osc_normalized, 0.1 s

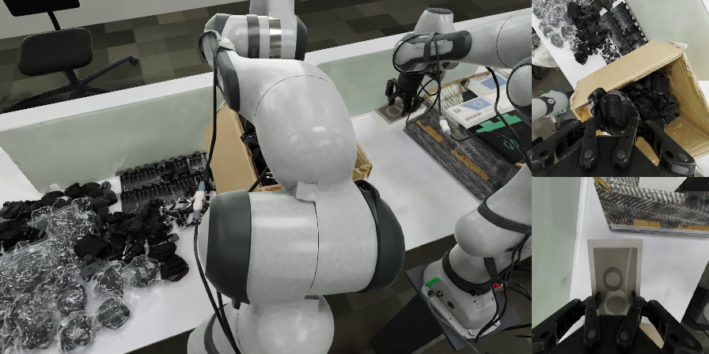R 544 -406 212, -1 3 -100, -98 -21 0, 59. L 438 134 388, 1 6 -100, 85 -52 -2, 53. Camera -174 349 979, 59 -22 -78, -33 -94 1

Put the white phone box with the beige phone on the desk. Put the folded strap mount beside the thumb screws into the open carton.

[-0.009, 0.039, -0.120, 0.000, 0.000, 0.000, 0.55, 0.003, -0.048, -0.150, -0.007, -0.002, -0.022, 0.69]
